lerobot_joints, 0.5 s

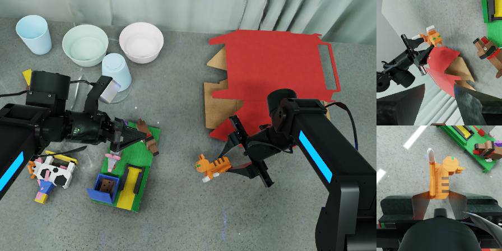R joints 0 133 98 -59 -35 56, 413 -152 85, -10 58 -81, 86 46 22, 32. L joints -8 118 85 -30 55 5, 436 49 199, 13 -85 -52, 50 50 -70, 43. Camera 168 6 853, 40 -9 -91, -2 -100 8
{"right_j1.pos": -0.1, "right_j2.pos": 133.3, "right_j3.pos": 97.6, "right_j4.pos": -58.7, "right_j5.pos": -35.4, "right_j6.pos": 56.2, "right_grip.pos": 38, "left_j1.pos": -7.9, "left_j2.pos": 118.3, "left_j3.pos": 85.4, "left_j4.pos": -29.7, "left_j5.pos": 55.2, "left_j6.pos": 4.8, "left_grip.pos": 51}

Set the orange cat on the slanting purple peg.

{"right_j1.pos": 10.1, "right_j2.pos": 124.6, "right_j3.pos": 88.8, "right_j4.pos": -28.5, "right_j5.pos": -50.4, "right_j6.pos": 68.6, "right_grip.pos": 24, "left_j1.pos": -7.9, "left_j2.pos": 118.7, "left_j3.pos": 85.4, "left_j4.pos": -29.6, "left_j5.pos": 54.6, "left_j6.pos": 4.7, "left_grip.pos": 52}
